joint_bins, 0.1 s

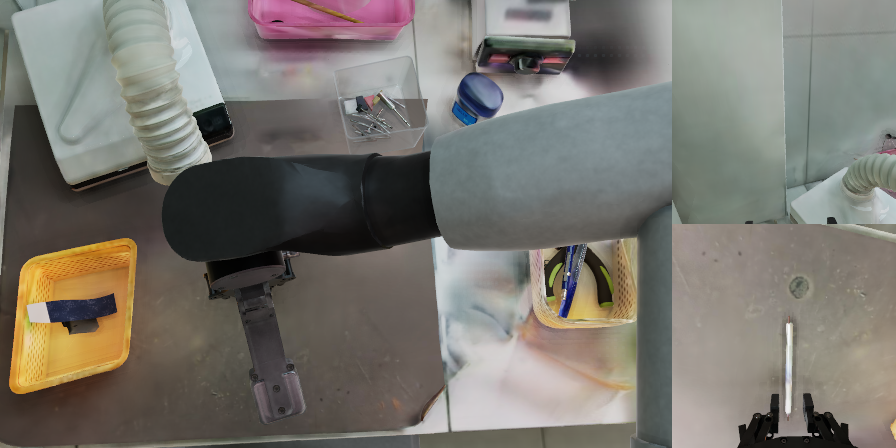R joints 99 6 -121 -96 -2 -13 58, 310 24 43, 1 0 -100, -21 98 0, 23. L joints 4 13 -32 -125 -2 50 -46, 464 340 239, 93 -24 -29, -25 -97 0, 71. Camera 156 -12 856, 26 -7 -96, -5 -100 6

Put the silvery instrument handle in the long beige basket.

123 126 125 131 124 129 125 86 128 128 128 128 128 128 128 255
